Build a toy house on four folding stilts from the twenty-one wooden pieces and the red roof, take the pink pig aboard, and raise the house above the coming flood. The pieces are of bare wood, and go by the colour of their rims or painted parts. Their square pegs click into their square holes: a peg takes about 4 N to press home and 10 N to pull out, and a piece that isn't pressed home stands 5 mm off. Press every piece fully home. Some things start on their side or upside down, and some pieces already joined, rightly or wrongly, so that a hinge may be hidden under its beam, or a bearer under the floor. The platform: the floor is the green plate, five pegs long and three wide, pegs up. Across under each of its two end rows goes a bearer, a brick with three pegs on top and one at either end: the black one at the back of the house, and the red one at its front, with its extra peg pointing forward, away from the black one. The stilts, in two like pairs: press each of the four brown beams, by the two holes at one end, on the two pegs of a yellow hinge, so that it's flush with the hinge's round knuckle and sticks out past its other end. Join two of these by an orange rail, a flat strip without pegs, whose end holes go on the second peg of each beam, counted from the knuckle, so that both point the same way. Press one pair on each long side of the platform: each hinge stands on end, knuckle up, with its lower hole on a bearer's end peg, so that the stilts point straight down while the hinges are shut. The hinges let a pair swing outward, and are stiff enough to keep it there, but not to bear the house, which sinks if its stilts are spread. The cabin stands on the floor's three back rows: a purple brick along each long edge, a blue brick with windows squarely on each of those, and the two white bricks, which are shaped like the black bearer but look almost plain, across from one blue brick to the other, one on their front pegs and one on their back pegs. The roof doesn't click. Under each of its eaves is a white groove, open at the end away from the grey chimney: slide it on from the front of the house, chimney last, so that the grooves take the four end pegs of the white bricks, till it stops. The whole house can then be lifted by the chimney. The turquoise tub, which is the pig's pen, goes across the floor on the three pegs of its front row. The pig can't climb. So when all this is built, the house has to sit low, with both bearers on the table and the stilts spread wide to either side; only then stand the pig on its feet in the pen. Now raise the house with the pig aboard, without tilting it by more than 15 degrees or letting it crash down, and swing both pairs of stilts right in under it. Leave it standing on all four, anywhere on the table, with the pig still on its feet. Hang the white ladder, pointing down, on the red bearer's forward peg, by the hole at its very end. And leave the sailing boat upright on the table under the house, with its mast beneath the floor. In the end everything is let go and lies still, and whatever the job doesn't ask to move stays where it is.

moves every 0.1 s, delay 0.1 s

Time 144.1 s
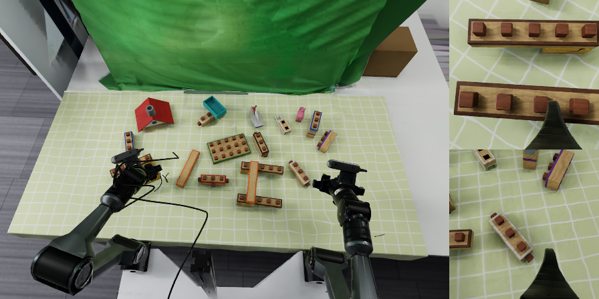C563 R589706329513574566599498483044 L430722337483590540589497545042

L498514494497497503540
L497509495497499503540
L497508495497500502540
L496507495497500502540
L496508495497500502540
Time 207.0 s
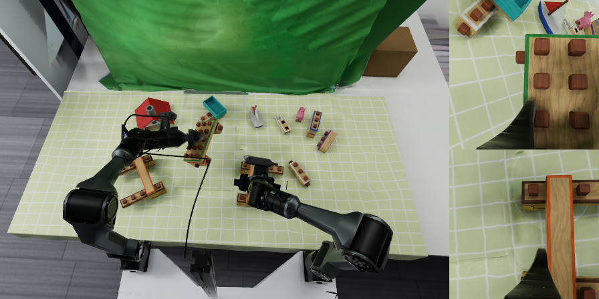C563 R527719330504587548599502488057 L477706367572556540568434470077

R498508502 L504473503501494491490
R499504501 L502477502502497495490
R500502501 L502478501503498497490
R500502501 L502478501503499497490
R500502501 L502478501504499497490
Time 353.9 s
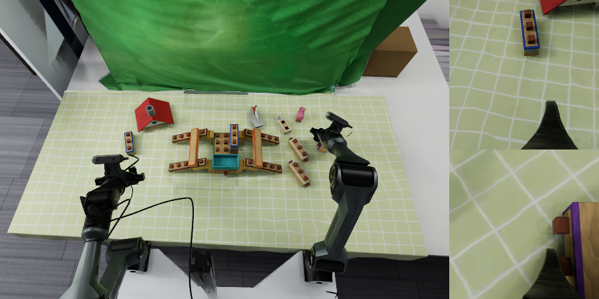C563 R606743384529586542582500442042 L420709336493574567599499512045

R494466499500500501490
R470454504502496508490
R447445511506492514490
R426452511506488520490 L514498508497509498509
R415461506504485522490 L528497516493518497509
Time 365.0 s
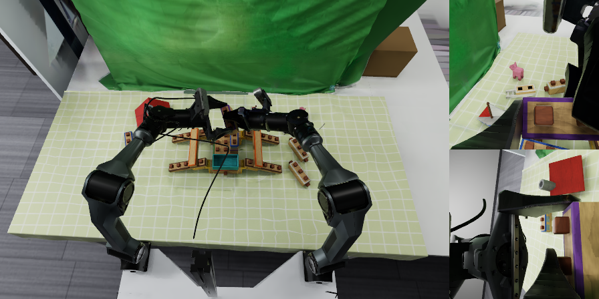C563 R503686372413538531543589514043 L505684371592531523523503403095

R500499499500500500512
hold
L499497499
L499498499
L499498499
L499498499
R506498499 L499498499
R512496499 L500498499
R523492495 L500498499
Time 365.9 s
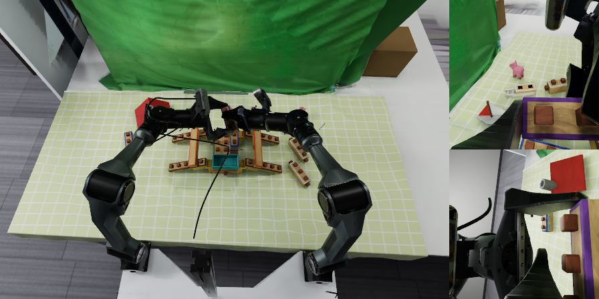C563 R503685372412537530543589514056 L506685371592531523524502403095

R533489492
R526492494
R514497496
R505503498
R503506499
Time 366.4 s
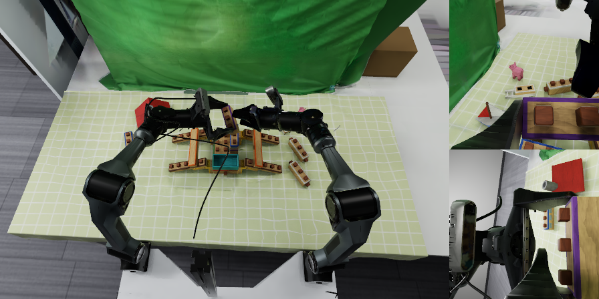C563 R511680370412536531542590515056 L506684371592531523523502403095

R503506500
R503505500
R503505500
R502504501
R501502501
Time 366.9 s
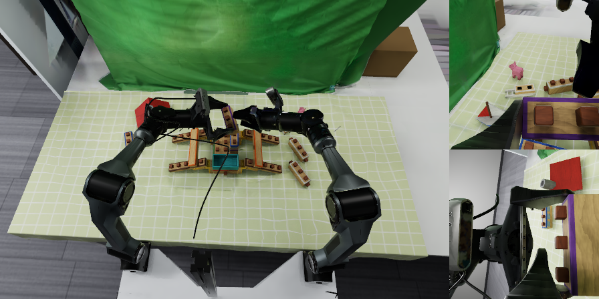C563 R512681369412537531543589514056 L506684371592531523523502403095

hold
hold
R514501495500502497500 L499484496504500499490
R528501490500504493500 L498469492508500498490
R547512482500508484500 L496448485513500496490
R557522477501511476500 L495434479516500495490
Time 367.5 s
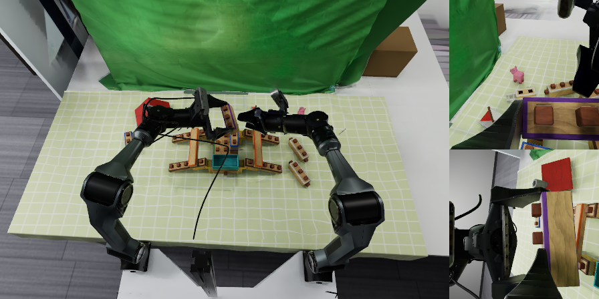C563 R518682367415542533548587512056 L505679370593529524523507403095

R564530474502513472500 L494436474518502500490
R569533475503515470500 L493442471519504504490
R572531476505516470500 L493491485509506515490
R573528475506516470500 L494537500499507525490
R573524474508516470500 L490569512492506530490
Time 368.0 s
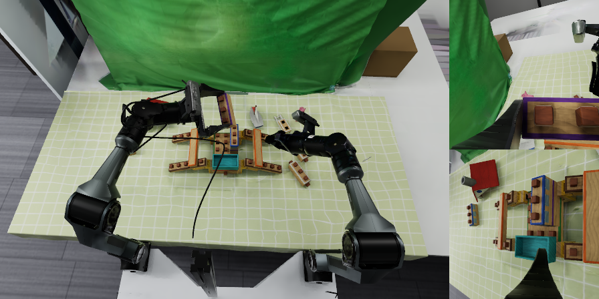C563 R544694353444570544579562503056 L502660361592529525516530406095

R573521473509515470500 L486583519488504531490
R573517472510514470500 L487584521486503527490
R572515471511513470500 L489580523485502522490
R565511472512512471500 L495577523485501515490
R558507474512510473500 L500576522484500510490
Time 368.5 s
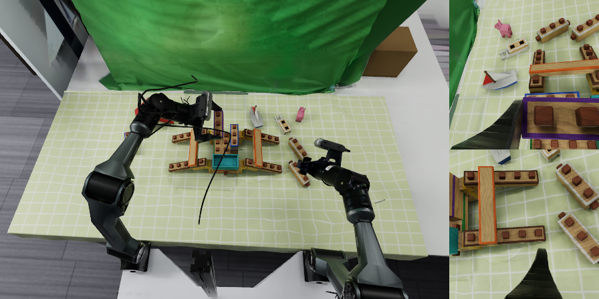C563 R572704337486581557597524490056 L497692369575565513500519402095

R546503480511508478500 L503569518485500506490
R537500485510505482500 L504562515486500504490
R521497494507503489500 L500548510491500502490
R510496500505501494500 L497537507495499501490
R504495504504500498500 L497521504
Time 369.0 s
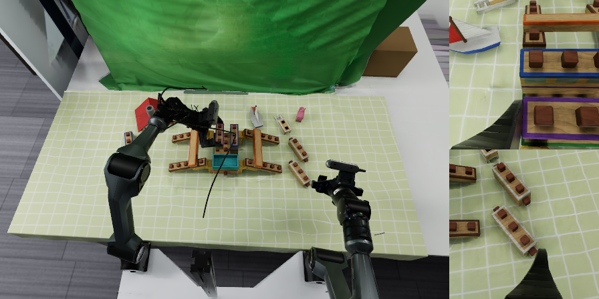C563 R588707328512577563599499483056 L497718374569572499498501400095

R501495505504500499500 L498512503
R500495505504500500500 L499507504
R499495505504500500500 L500505503
R500496504503500500500 L501505503
R499497503 L501505503
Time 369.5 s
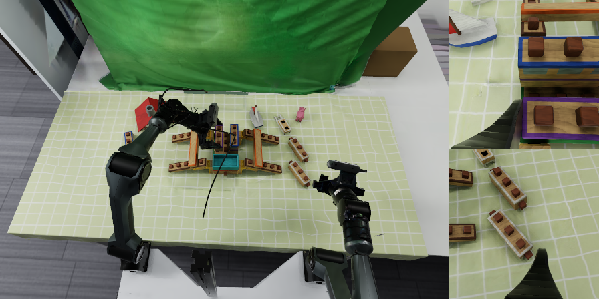C563 R589706328513575565598498483056 L497720374569573498497500400095

L500505502
L500503501
hold
hold
hold
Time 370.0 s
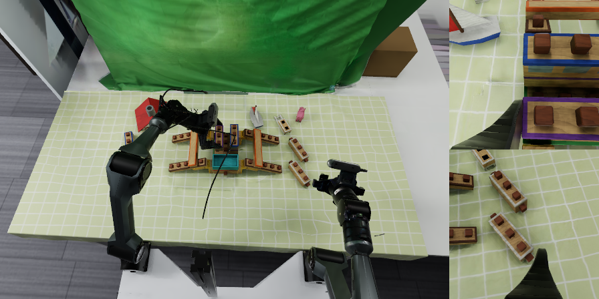C563 R589706329513574566598498482056 L497722375569572499499500400095

hold
L497504500
L493509500
L494509500
L496507500
L499503500
L500502500
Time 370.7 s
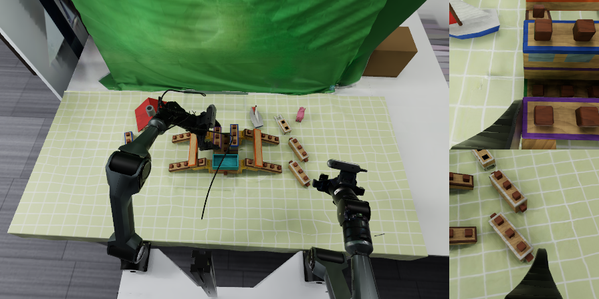C563 R589706329513574566598498482056 L495724375569572499499500400095

L500502500
L500503500
L499503500
L499503500
L499503500
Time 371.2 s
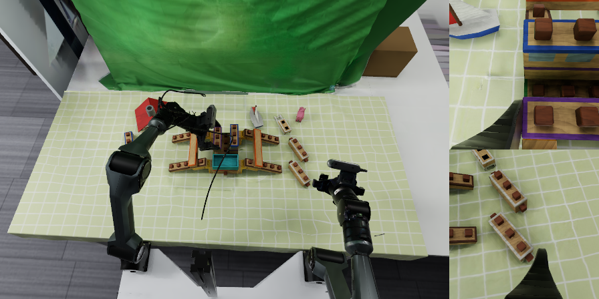C563 R589706329513574566598498482056 L495724375569572499499500400095

L499504500
L499504500
L499504500
L499503499
L499503499
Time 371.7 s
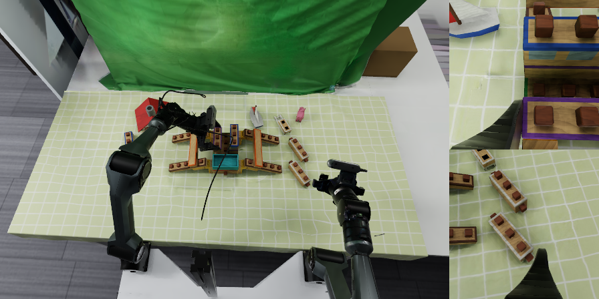C563 R589706329513574566598498482056 L495725375569572500499500400095

L499502499
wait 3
L494526493496502505490
L487550487493504509490
L482562482490505512490
L477574475488506515490
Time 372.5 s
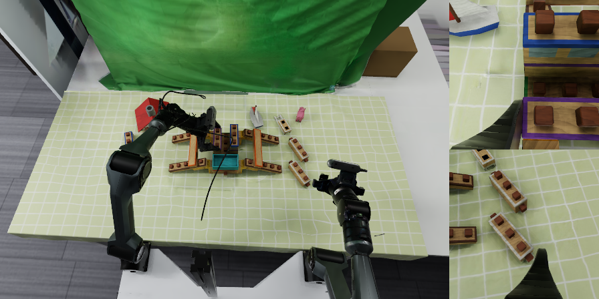C563 R589706329513574566598498482056 L495726375569572500499501400095

L476576473487506516490
L474578471487507517490
L475575471487507516490
L475572472487507515490
L485544482492505509490
L495518493497502503490
L498509496498502501490
L501500499499501499490
L501504498
L499506498
L499506498
L500506497
L499506498
L499506498
L500506498
L500505498
L500505498
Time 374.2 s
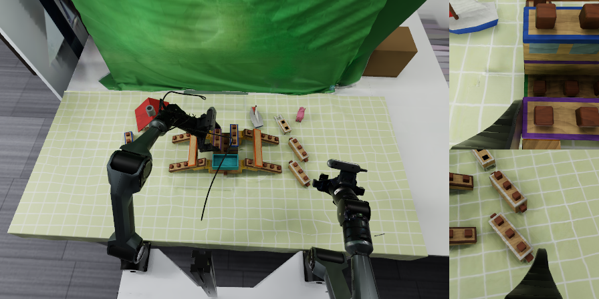C563 R589705329513574566598498482056 L495727375569572499499500400095

L500505498
L500505498
L500505498499500501514
L500504498499500501505
L500504498
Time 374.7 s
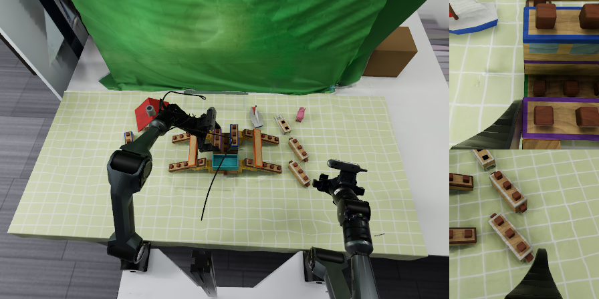C563 R589705329513574566598498482056 L495728375569572498498499400097

hold
L493478500
L485464501503500499500
L464459511501487504500
L447458521500475508500
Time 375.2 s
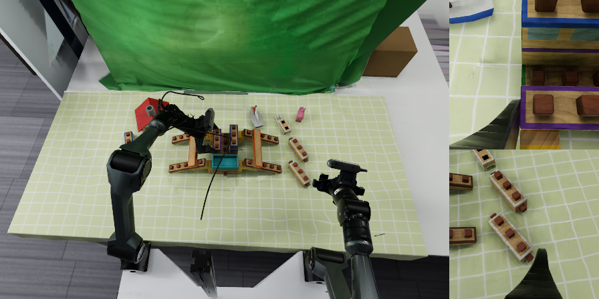C563 R589705329513574566598498482056 L492728374568574497499497400099

L434470527497462512493
L426483527495455513493
L423498520494452512489
L422506512493451511492
L422509505495451509489
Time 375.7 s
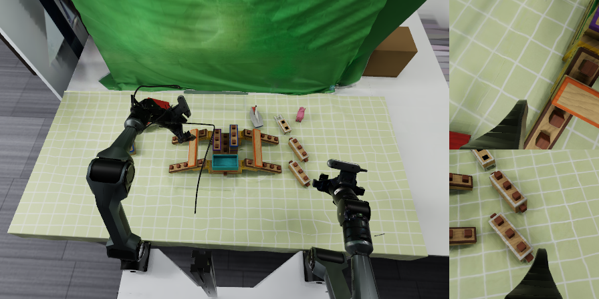C563 R589705329513574566598498482056 L464723382548586520550492414087

L422509500496451508492
L422506496499452507489
L422503493501452507492
L423499489506451506489
L424495487509451505492
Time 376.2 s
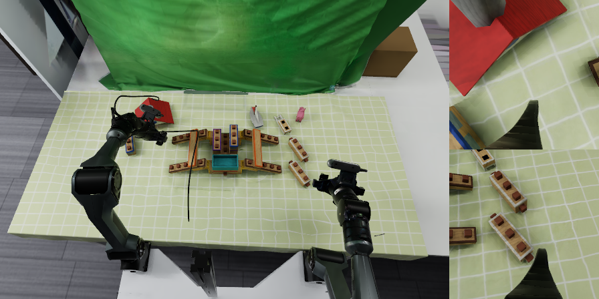C563 R589705329513574566598498482056 L433731379517593532593495464069

L431489487513455503491
L437484489515459502494
L456489498514471501500
L472496507512482501500
L486496510509492501500
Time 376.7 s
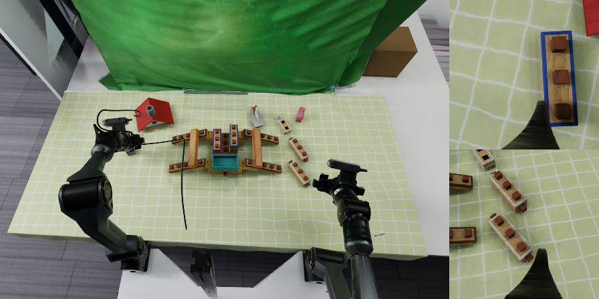C563 R589705329513574566598498482056 L408733372491590542598500520058

L494494510507497501500
L497493508505499501500
L498493507505499501500
L498493507505499501500
L498493507504499500500
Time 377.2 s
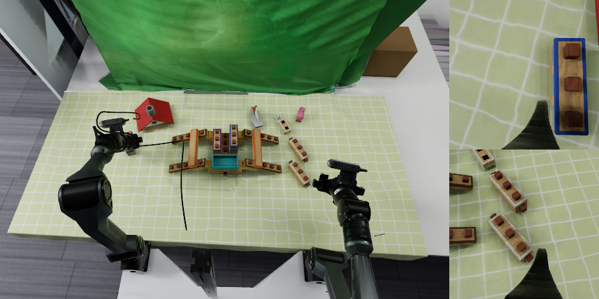C563 R589705329513574566598498482056 L406733373489589545597500524058

L499494506504500500500
L499495504
L499495504
L500497502
L501497501
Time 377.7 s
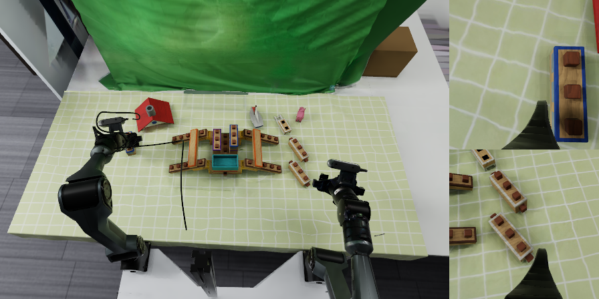C563 R589705329513574566598498482056 L406732375488587548597499524058

L500497501
L500498501
L500498501
L500498501
L500498501
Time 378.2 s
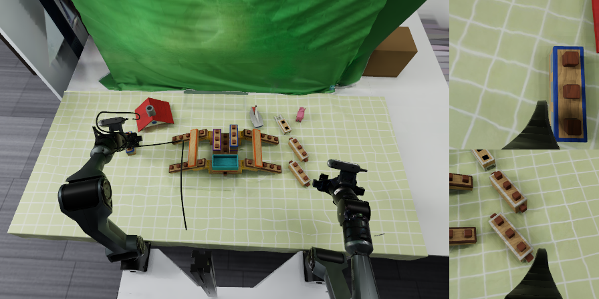C563 R589705329513574566598498482056 L406732375489587548597499524058

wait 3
L499507504
L497515508
L496522510
L496529510
L497528508
L497524507
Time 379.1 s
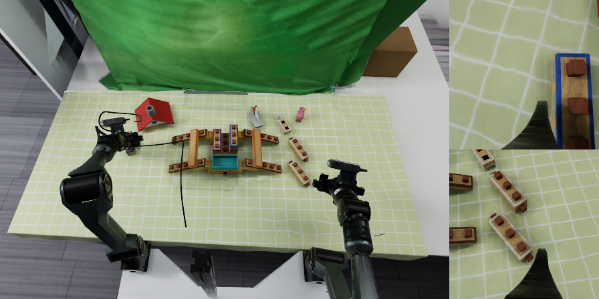C563 R589705329513574566598498482056 L405737378489586549597499524058

L497519505
L498516504
L498512502499500501492
L499509501499500501492
L499507500
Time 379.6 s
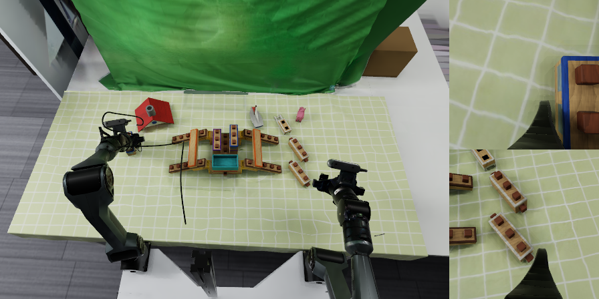C563 R589705329513574566598498482056 L404742380489586550597499524053

L500507499
L501507499
L501507499
L501506499498500500460
L500504499499500500460
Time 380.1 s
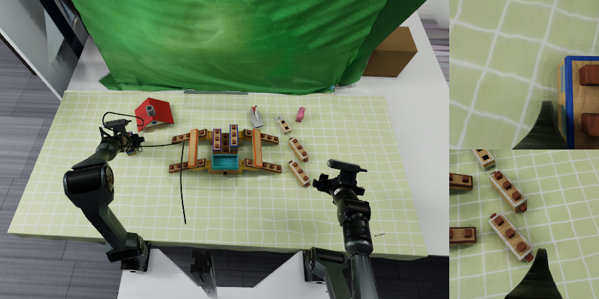C563 R589705329513574566598498482056 L404743380488586549597500525043

L500502499499500500464
L500501499499500500469
L500501499500500500469
L500501499499500500469
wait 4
L501483501500500500490
L501465502
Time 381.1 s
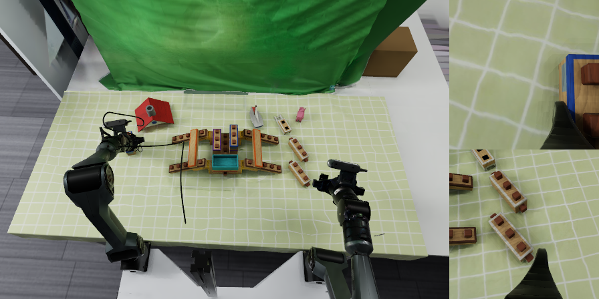C563 R589705329513574566598498482056 L404743380488587548597500525031

L509445518506502500490
L516429535514503501490
L524422543518504502490
L528421543519504501490
L531421537519504500490
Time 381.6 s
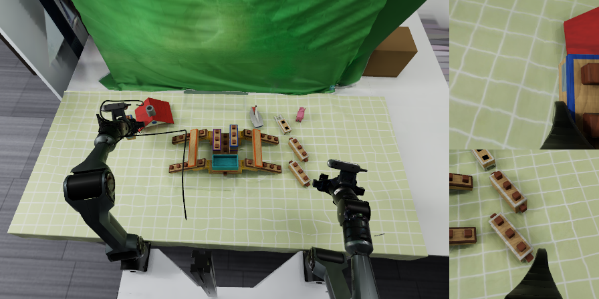C563 R589705329513574566598498482056 L409723391489581558598498522031

L533420532518504500490
L549441523512506498490
L564461515505507496490
L574492502496507496490
L576513494490507496490
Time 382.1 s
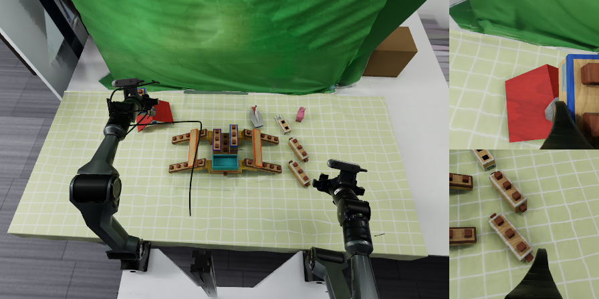C563 R589705329513574566598498482056 L429701402496571570599493513031

L574528486487506498490
L573533481486506500490
L572529476487505501490
L571526472488504502490
L572517470491504503490
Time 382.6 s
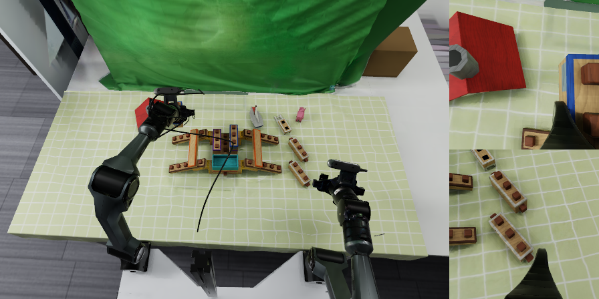C563 R589705329513574566598498482056 L460713394502584555600495504031

L572509469493503504490
L567495472498502502490
L560486475501502501490
L541493482
L526504487
